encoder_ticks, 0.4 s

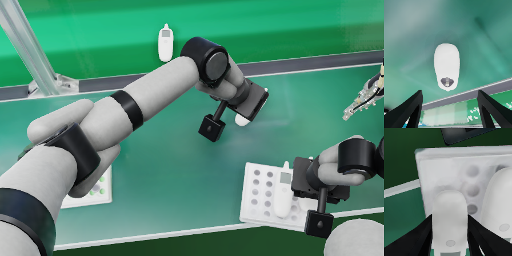R joints 41 73 30 -143 -36 -48 -79, 248 -240 47, -1 1 -100, 29 96 1, 36. L joints -40 -1 -57 -71 -120 -58 -19, 459 -139 68, 23 -33 -91, 69 72 -9, 61. Camera 11 20 860, 45 -4 -89, -10 -100 0
2511,2882,2391,420,1638,1507,1145,36,1598,2040,1396,1238,684,1388,1836,61

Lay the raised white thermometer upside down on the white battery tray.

2512,2882,2395,422,1637,1509,1143,24,1572,2018,1346,1286,683,1438,1838,62
